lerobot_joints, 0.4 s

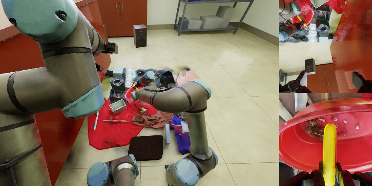R joints -63 -123 -95 -18 101 -14, 732 37 105, 42 42 -81, -70 71 0, 26. L joints -75 -55 -83 -77 84 15, 348 152 689, 82 11 -56, -3 99 15, 88. Camera -80 -2 889, 68 0 -73, -2 -100 -2
{"right_j1.pos": -63.5, "right_j2.pos": -123.0, "right_j3.pos": -94.8, "right_j4.pos": -17.5, "right_j5.pos": 100.6, "right_j6.pos": -14.0, "right_grip.pos": 29, "left_j1.pos": -75.3, "left_j2.pos": -54.7, "left_j3.pos": -82.9, "left_j4.pos": -76.9, "left_j5.pos": 83.9, "left_j6.pos": 14.7, "left_grip.pos": 100}

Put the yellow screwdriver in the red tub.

{"right_j1.pos": -63.5, "right_j2.pos": -125.5, "right_j3.pos": -95.8, "right_j4.pos": -14.0, "right_j5.pos": 100.6, "right_j6.pos": -14.0, "right_grip.pos": 0, "left_j1.pos": -75.3, "left_j2.pos": -54.7, "left_j3.pos": -82.9, "left_j4.pos": -76.9, "left_j5.pos": 83.9, "left_j6.pos": 14.7, "left_grip.pos": 100}
